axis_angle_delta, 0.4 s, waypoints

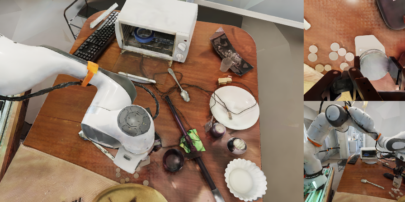R 686 -213 109, 1 0 -100, 98 20 1, 44. Camera 711 -364 836, 3 45 -89, 100 -7 0

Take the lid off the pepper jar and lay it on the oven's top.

position: -0.2 0.0 -0.6; rotation: 0.00 0.03 1.00 18.3; gripper: 0.4
